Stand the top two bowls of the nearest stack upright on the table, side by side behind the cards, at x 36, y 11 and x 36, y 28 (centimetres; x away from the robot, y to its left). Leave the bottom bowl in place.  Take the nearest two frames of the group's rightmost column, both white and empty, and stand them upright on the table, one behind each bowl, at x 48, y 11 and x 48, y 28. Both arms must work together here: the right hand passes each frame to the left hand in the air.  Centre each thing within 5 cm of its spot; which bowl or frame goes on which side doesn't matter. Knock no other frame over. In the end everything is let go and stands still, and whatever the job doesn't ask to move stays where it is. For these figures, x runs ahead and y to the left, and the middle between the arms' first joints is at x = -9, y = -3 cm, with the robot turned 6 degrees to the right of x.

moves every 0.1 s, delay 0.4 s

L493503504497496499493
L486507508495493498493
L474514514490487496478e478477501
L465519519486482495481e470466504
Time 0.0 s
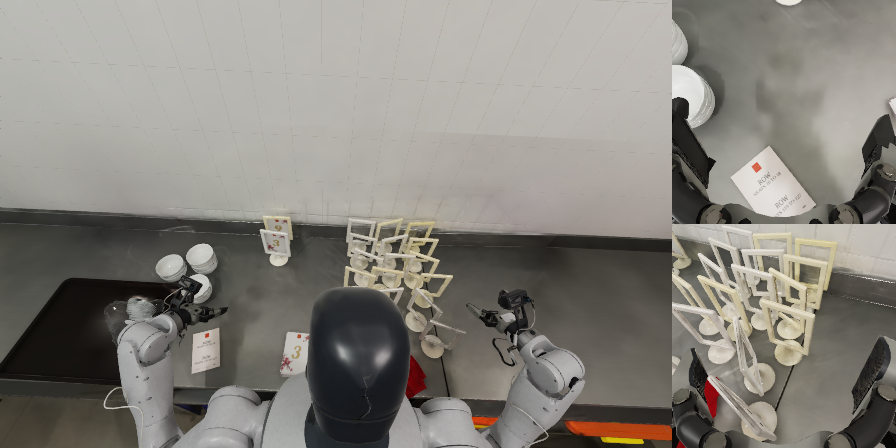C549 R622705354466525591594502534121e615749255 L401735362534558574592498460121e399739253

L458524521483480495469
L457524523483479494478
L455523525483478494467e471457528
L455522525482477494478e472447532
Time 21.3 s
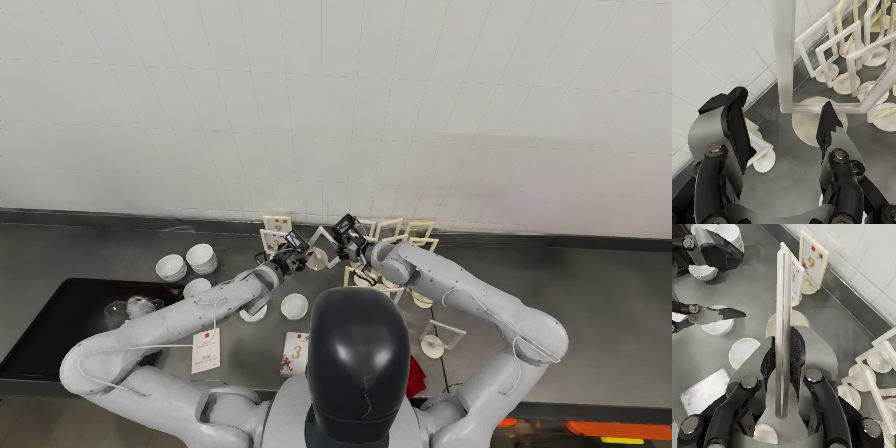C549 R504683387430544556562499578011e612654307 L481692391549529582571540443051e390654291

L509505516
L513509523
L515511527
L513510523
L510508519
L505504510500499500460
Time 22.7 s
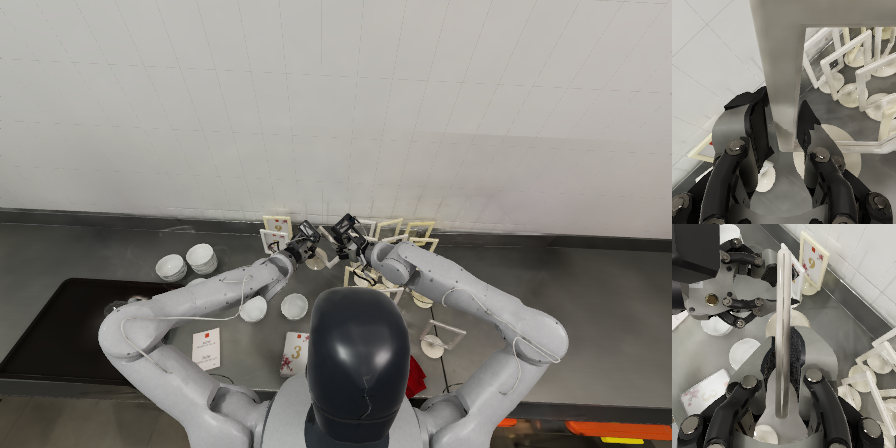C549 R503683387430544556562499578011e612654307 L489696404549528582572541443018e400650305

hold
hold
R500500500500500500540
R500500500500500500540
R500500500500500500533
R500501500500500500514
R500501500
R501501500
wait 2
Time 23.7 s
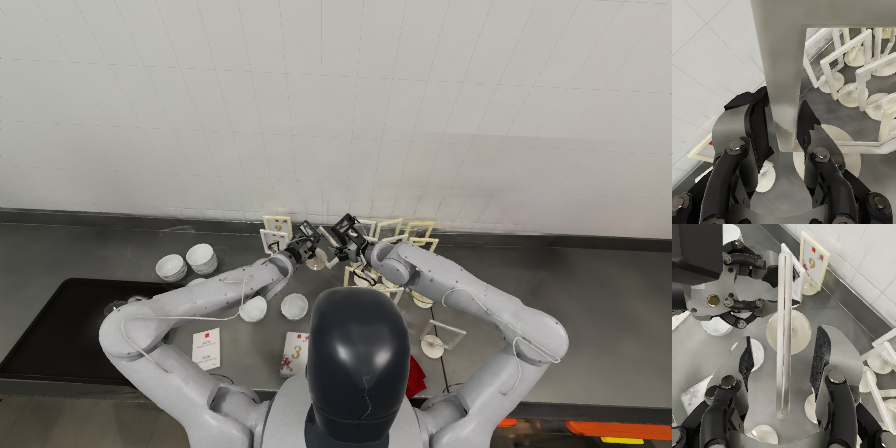C549 R503682387430544556562499578050e612654306 L489697404549528582572541443018e400650305

R508496495
R516491489
R531481479
R542476471
R555478473499499499500 L493507501499497497490
R561486476498498498500 L485514503497493494490
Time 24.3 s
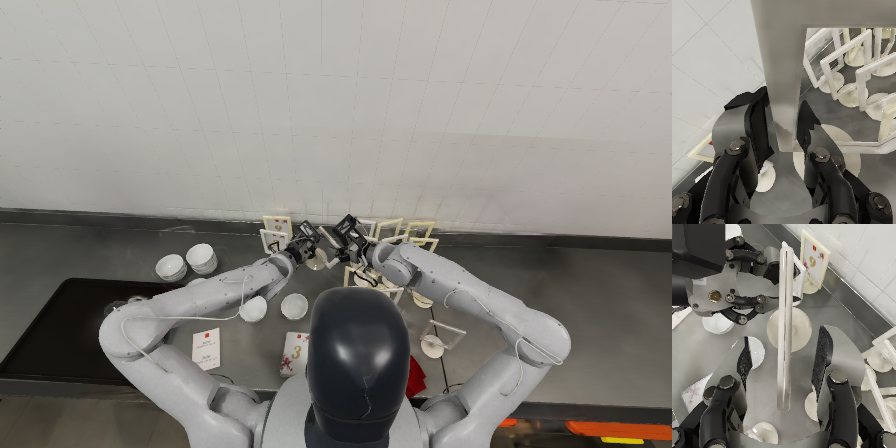C549 R505682385430544556562499578051e614654304 L489697404549528582572541443018e400650305

R567493482498499497500 L472529505495487489490
R568498484498498497500 L463538507494482486490
R568499486498498497500 L458549507492479484490
R569500487497498497500 L458550507492479483490
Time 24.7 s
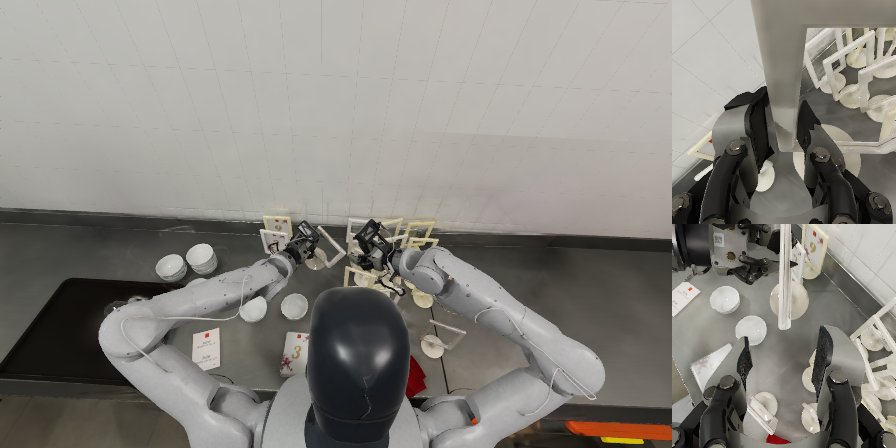C549 R522676374430547553560499580051e626659292 L487698405547528584575538446018e399652305

R568500486497498496500 L461555506493481484490
R568500486497498497500 L463557507494483486490
R567499486498498497500 L468562505495488490490
R568500487498498497500 L473564504496491494490
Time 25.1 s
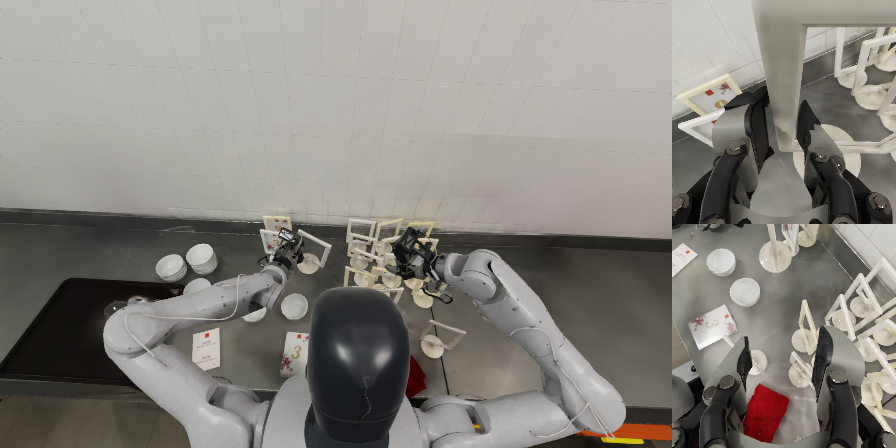C549 R552676365431556546555498584051e637673278 L470715408526528592594514469018e394664308

R566502485498498496500 L481567503497495497490
R569506484497499496500 L488567502
R539503492 L493542500
R548516485498500495500e492463459 L495532499e511506513
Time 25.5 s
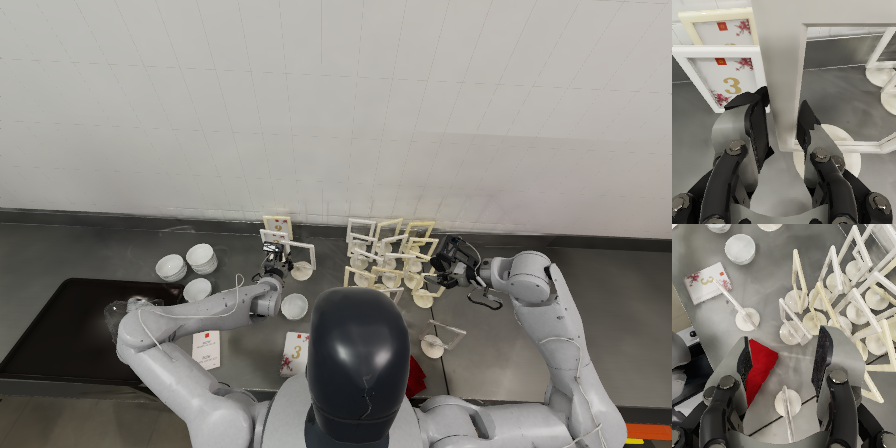C549 R576678359433562541551498586051e640681272 L458735411514530594599499486018e392676312

R564527478497500493500e488458451 L497530502e514505516
R563548474496501492500e494486454 L496530501
R557564472495503492500e500515459 L497520500
R534573474496501493500e505539470 L500508500500500500535
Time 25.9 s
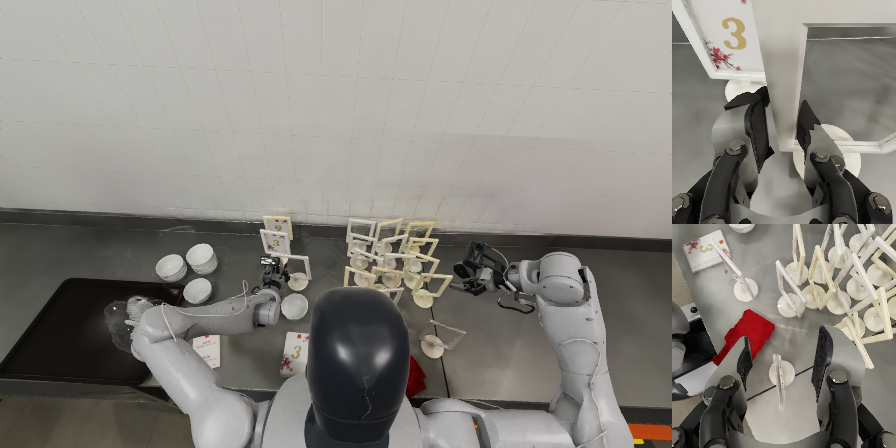C549 R591681354434567535547499589051e640680266 L454756412512532594599496489018e395685317

R511574478497499494500e505549479 L500503500500500500535e509492508
R498569482498497495500e503548484 L500500501500500500529e510489509
R494566484498497495500e500545485 L500499501501501501510
R493551489499498496500e499535489
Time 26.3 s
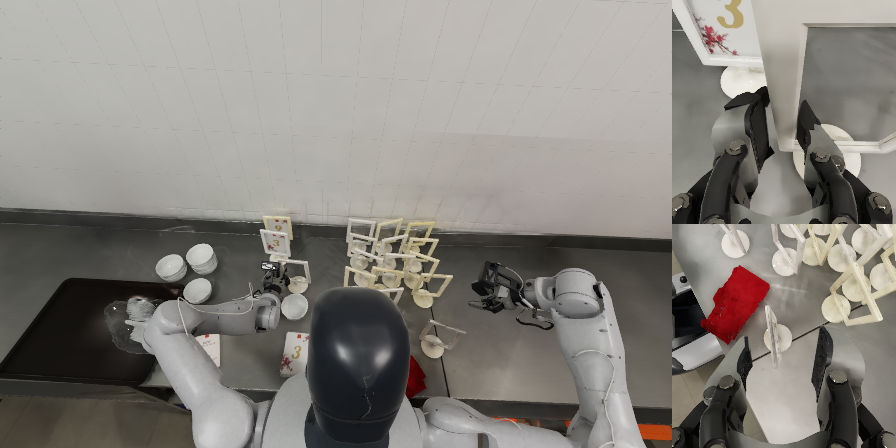C549 R609698347442575532548500588051e638677254 L453764412512532594599497489020e399687321

R493535493e498526492
R496513497 Le507493505
Le507493505
hold
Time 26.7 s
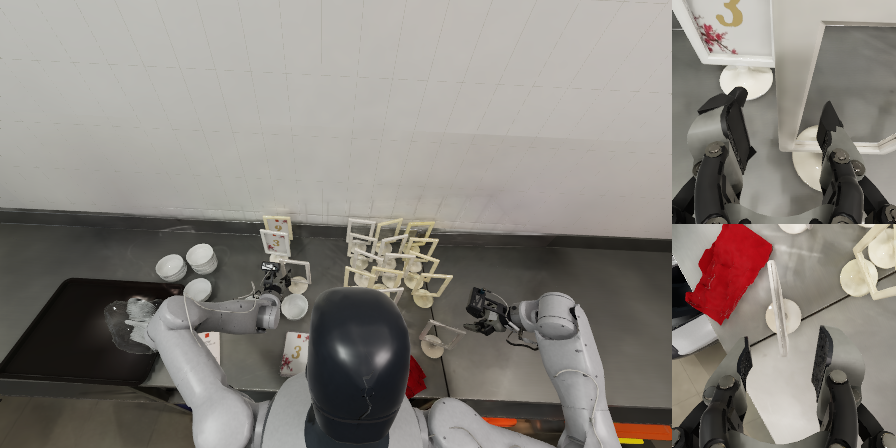C549 R611726340448581527547500588051e639692248 L453765412512531594599497488051e401684323

hold
hold
hold
hold
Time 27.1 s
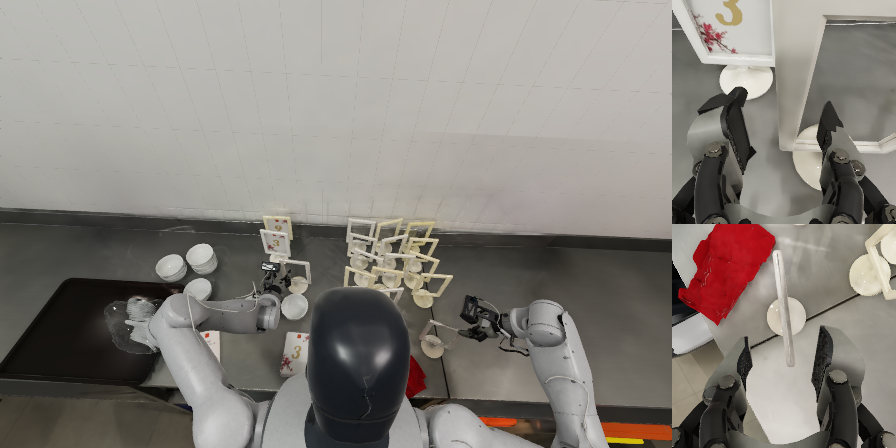C549 R610729339448581528546499589051e639698246 L453765412512531594599497488051e402683324

hold
hold
hold
R495510502 L499497491
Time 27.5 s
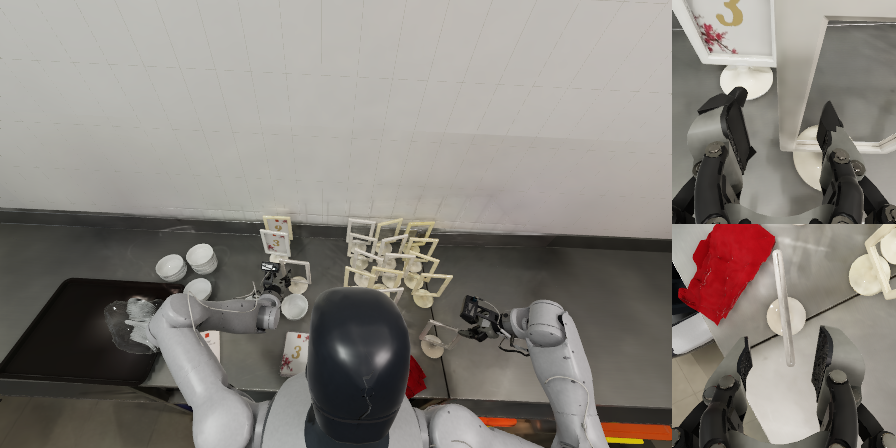C549 R610729339448581528546499589051e639698246 L453765412512531594599497488051e402683324

R489519504 L498494482
R485526504499499500500 L497490467
R485528504 L496487457
R488525504 L497490464
R490520503 L498493475
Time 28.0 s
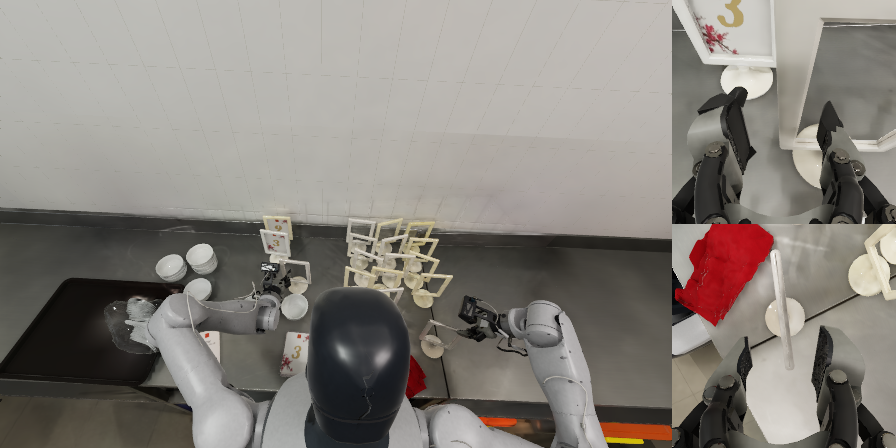C549 R609731340448581528546499589051e639698246 L452764410512531594599497488051e401682323

R494510502500499500460 L499495488e497494495
R497503500500499500460 L500498496e501496500
R499500501500500501461
R499500501500500501480
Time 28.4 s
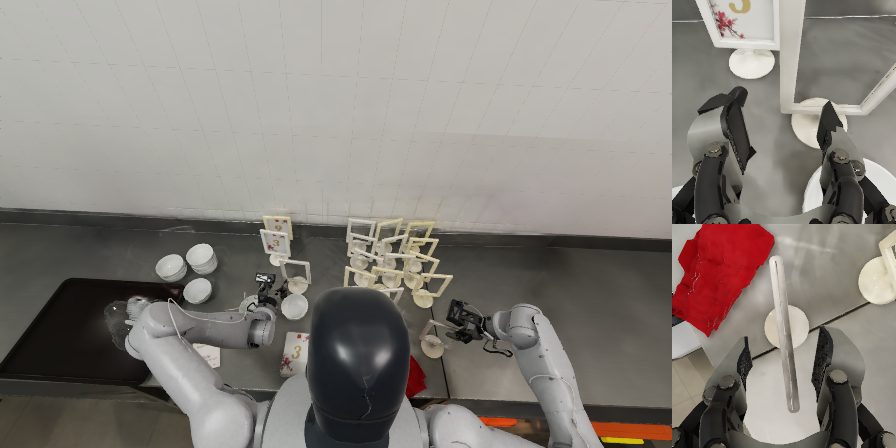C549 R604743342448581527546499589051e639699247 L451759395512531594599497488051e395680316

R500500501500500500489
R499500500500500500489
R500500500500500500490
hold
